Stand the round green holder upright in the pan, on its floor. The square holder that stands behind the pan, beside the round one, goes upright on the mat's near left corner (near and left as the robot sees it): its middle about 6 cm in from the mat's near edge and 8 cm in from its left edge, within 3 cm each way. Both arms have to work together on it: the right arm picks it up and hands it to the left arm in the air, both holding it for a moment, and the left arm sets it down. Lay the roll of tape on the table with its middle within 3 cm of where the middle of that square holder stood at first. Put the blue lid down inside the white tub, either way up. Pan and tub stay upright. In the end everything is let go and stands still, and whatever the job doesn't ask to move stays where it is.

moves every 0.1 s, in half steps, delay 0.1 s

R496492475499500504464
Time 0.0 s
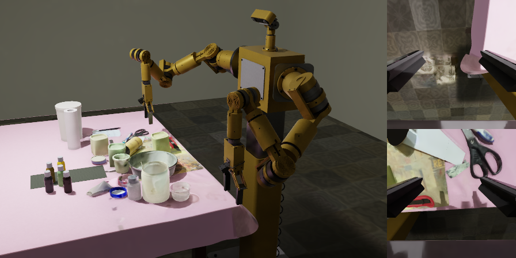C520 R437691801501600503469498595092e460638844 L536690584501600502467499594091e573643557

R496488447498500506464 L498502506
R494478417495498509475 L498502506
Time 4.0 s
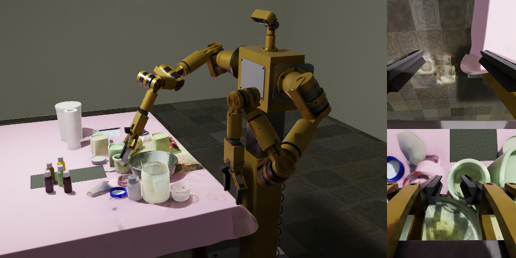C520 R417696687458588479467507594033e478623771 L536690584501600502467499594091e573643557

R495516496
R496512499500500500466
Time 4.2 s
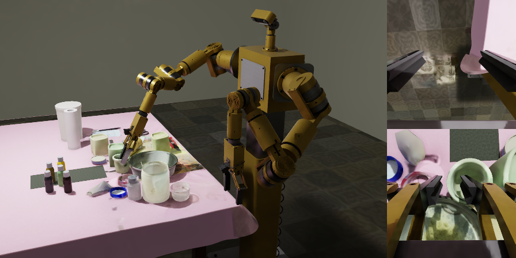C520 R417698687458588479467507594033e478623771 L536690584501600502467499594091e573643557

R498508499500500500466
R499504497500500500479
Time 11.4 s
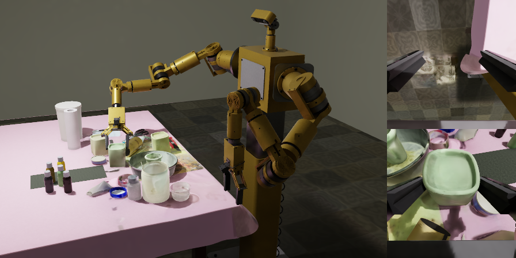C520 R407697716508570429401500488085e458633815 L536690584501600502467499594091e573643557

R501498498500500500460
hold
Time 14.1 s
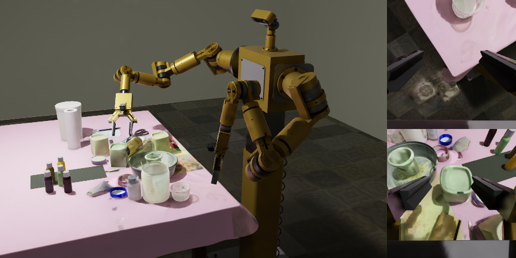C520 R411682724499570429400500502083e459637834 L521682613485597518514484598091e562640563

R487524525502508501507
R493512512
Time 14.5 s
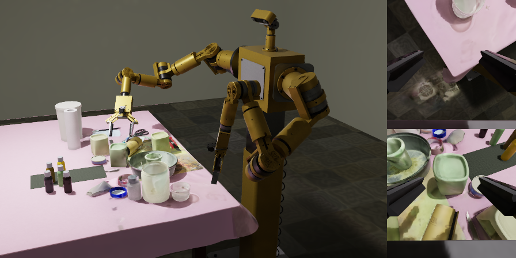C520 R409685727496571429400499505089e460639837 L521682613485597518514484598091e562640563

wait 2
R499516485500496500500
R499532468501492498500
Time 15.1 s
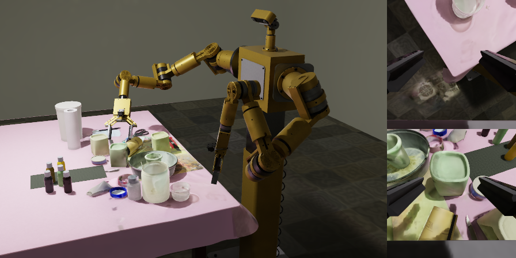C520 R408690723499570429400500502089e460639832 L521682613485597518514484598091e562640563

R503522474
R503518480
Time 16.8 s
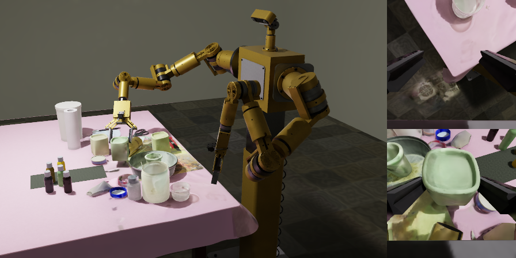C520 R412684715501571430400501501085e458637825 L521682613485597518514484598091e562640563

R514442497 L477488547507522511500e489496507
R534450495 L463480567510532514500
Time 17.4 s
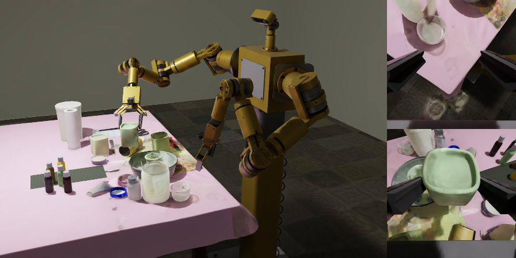C520 R426669713500571429400501501085e457634830 L509676635480592535552480583091e555640570

R591496490 L452474598515542518500
R595500490 L453474596513544517500
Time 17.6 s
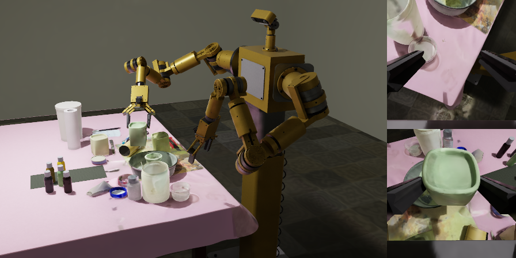C520 R436668712500571430400501501085e458636831 L504673645480588543566480572091e551640574

R600502487e512524491 L453474596513544517500
R603504486e511524483 L450472597513542517500
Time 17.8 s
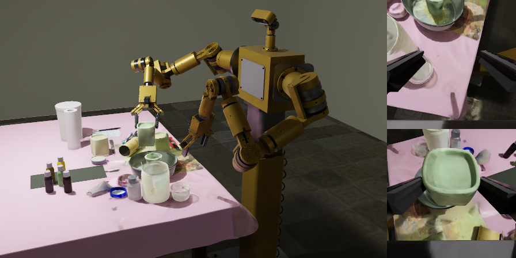C520 R446668711499571430400501502085e459638832 L499670655482585550579482558091e548640579

R604502484 L452472598514542516500
R603502486 L452472598514542516500
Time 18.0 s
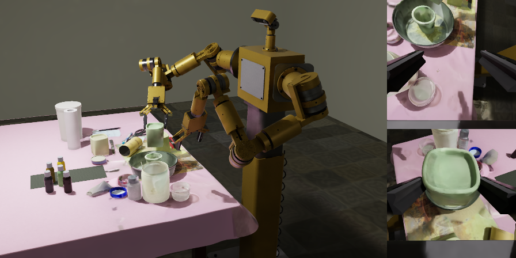C520 R457668710499571430400501502085e460640830 L493667665485581557589486543091e544639584

R604502484 L452472598513542517500
R582502485 L453474594511542517500
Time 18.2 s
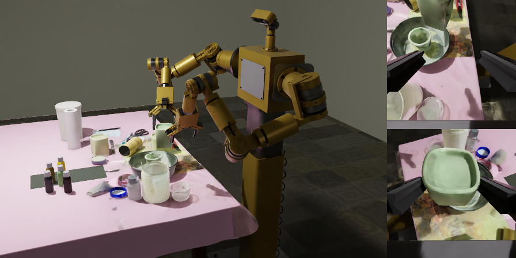C520 R471669708499571430400501502085e461642827 L486664678491576565597492523091e538635592

R562500488 L456472593512540515500
R530500494e495490490 L469478568509528510500
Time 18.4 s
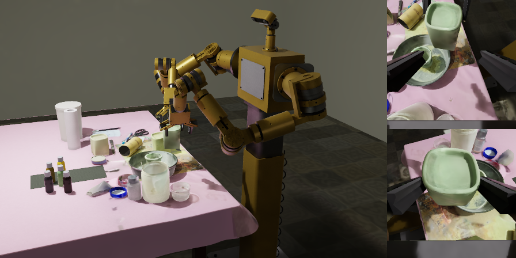C520 R476670707500571430400501501085e462643825 L482662685495573568599497511091e535631597

R510498497e491482501 L483484543504516506500
L491492520503508503500
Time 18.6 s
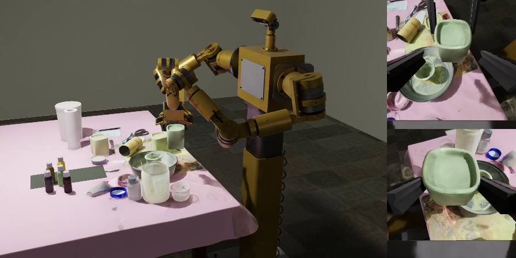C520 R479670706500571430400500500085e462643824 L479660691499571570600500501091e532627603

L498496506
hold
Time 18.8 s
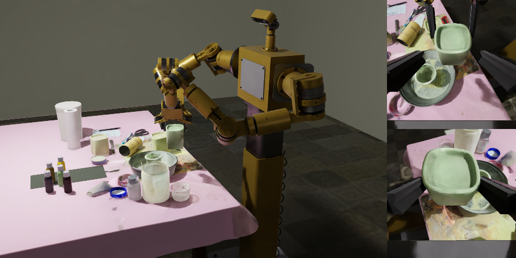C520 R478670707500571430400500501085e461642825 L479659693500571571600500499091e531626604

hold
hold
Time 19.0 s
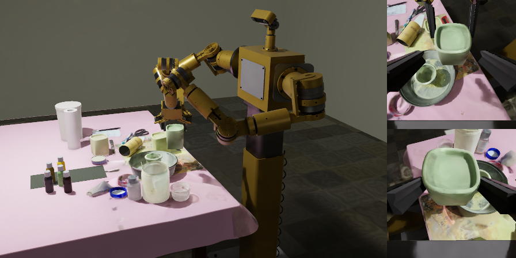C520 R478670707500571430400500501085e461642825 L479659693500571571600500499091e531626604

L501510520
L503520539498498499500
L505526544
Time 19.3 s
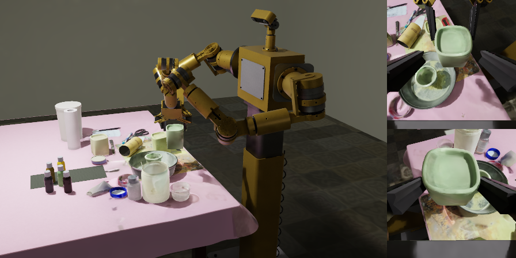C520 R478669706500571430400500501085e461642825 L479661697500571571600500500091e531627606

L504528542
L504524531
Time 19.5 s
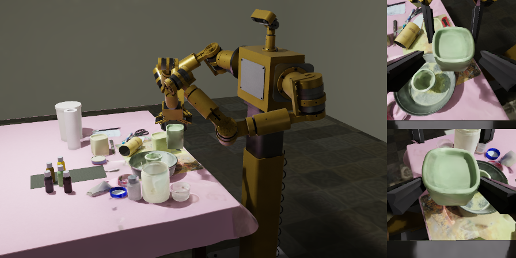C520 R478669706500571430400500501085e461642825 L479663701499571570600501500091e532628609

L503520520
L502520518
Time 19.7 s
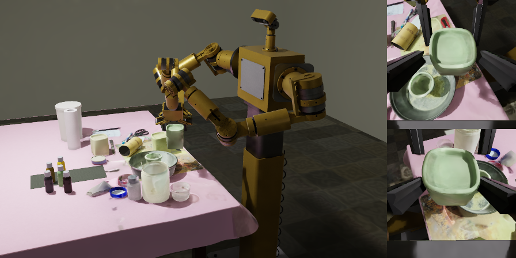C520 R478669706500571430400500501085e461642825 L479665703500571570600501500091e532629610

L502518518
L501516515
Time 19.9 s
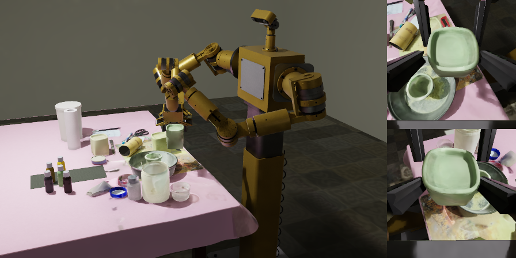C520 R478669706500571430400500501085e461642825 L479667705500571570600500500091e532630611

L502514513
L501508509500500500460
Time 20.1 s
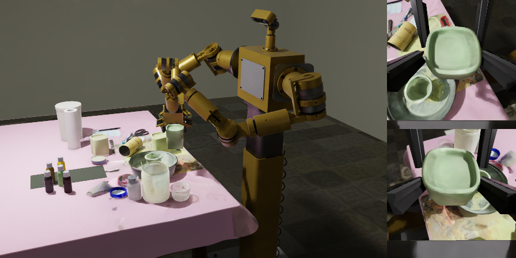C520 R478669706500571430400500501085e461642825 L479668706500571570600500500091e532631612

L501504503500500500460
L500502500500500500460
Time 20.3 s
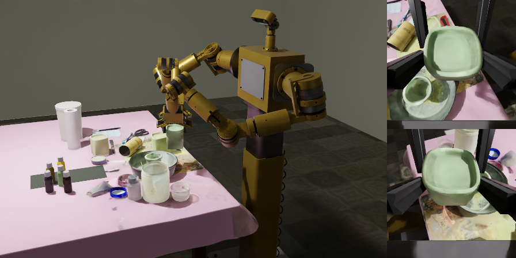C520 R478670707500571430400500501085e461642825 L479669707500571570600500500086e532631613

L500500500500500500460
L500500500500500500460
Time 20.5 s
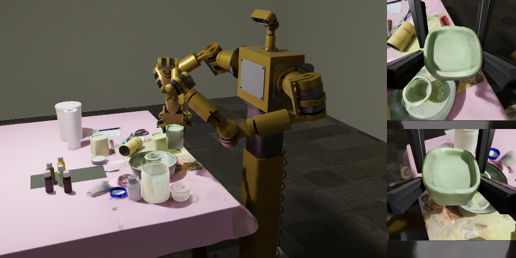C520 R478670707500571430400500501085e461642825 L479669707500571571600501500086e532631613

hold
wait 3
R500500500502500501514
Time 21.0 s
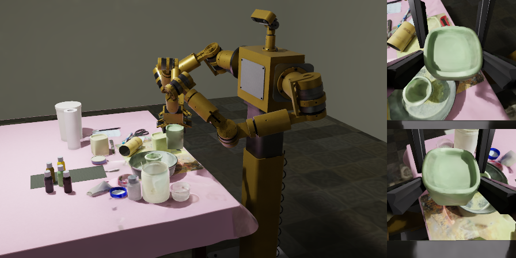C520 R478670707500571430400500501085e461642825 L479669707500571571600501500086e532631613

R500500500502500501506
R501498498500500500505
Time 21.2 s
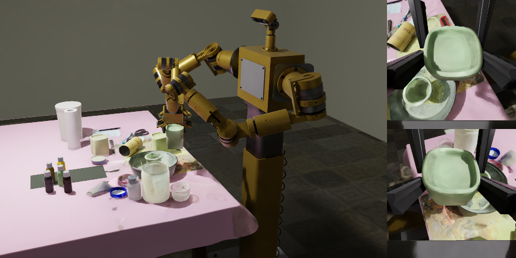C520 R478669706500571430400500501086e461641824 L479670707500571570600501500086e532631613

hold
hold
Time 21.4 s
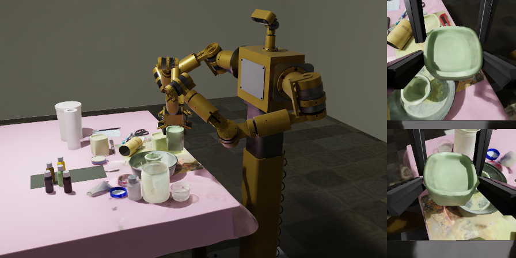C520 R478669706499571430400500501088e461641824 L479671707500572570600500500086e532632613

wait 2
R500484519
R500466536
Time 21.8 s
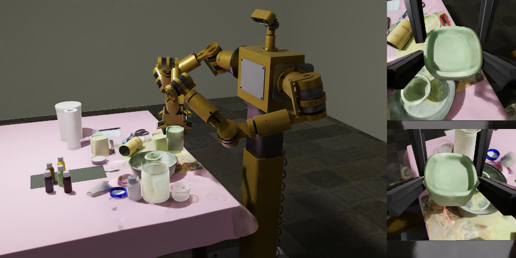C520 R479668707500571430400500500088e461641825 L479671707500572570600500500086e532632613

R494450547
R491440554
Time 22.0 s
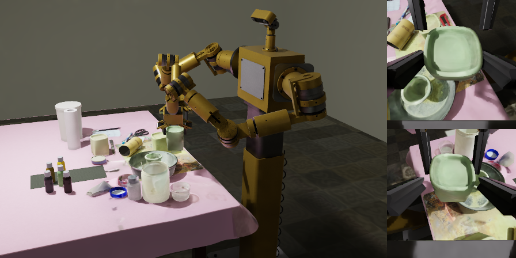C520 R481662712502571429400502500088e457632831 L479671707500572570600500500086e532632613

R466456536502508501460 L517502506500488500490
R450466508503514499460e489442517 L536504513500474500490
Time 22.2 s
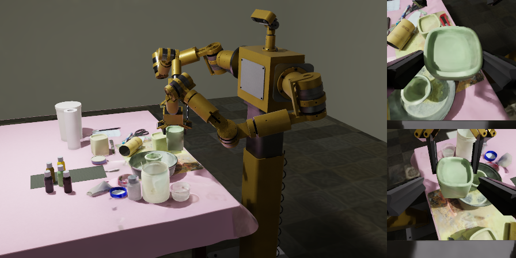C520 R479658715500571429400502501083e454623836 L479670707498572570600500503086e533633612

R450478480502516490460e492470487 L560512522500462500490
R436484464502522488478 L575518523500452500490
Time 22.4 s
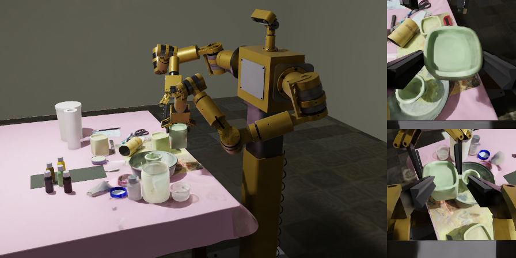C520 R472654714498571430400505509041e453618836 L484670710485572568598499522086e538642610

R427492455504526484494 L567532522501468503490
R422494446503528480500 L547550517501482503490
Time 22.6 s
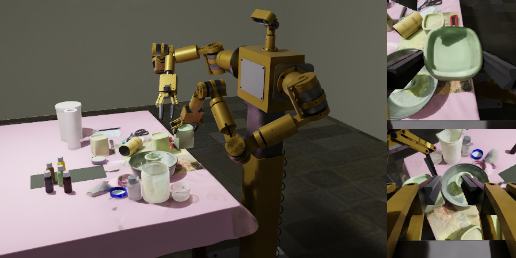C520 R466654711496572431402509516036e453617833 L491672712477571566594500533086e542648609

R432498452502524482500 L521564506501490498490
R444500461503520486500 L512568502
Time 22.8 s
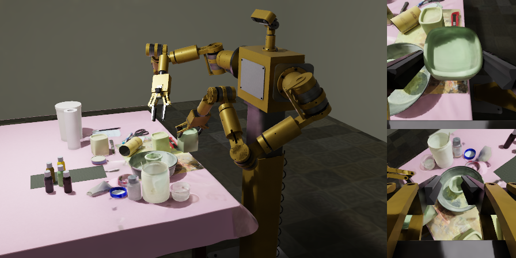C520 R456654705494574433406518528036e453617827 L495679714473571565592500538086e548656609

R438508459503522486500 L503568497
R432514452502524484500 L505566498
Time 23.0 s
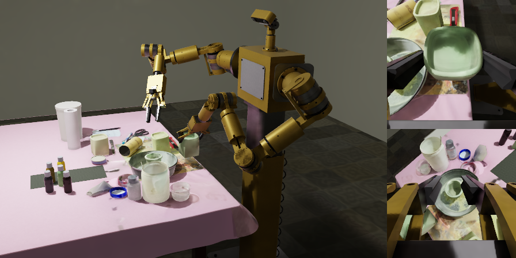C520 R451654702492575434408521534036e453616823 L495684714473571565592500539086e551659609

R430534451502526482500 L503558497
R432550454502526482500 L503550497
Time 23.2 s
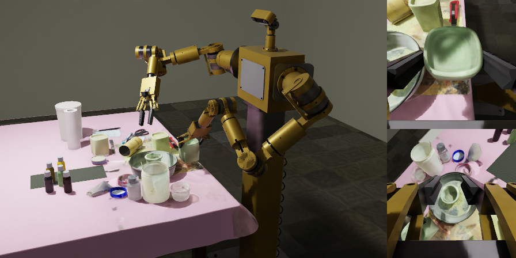C520 R442657697490576436414526543036e453617818 L495690714473571565592499539086e554662608

R442566460504522484500 L503536499
R453580466503518486500 L503524499
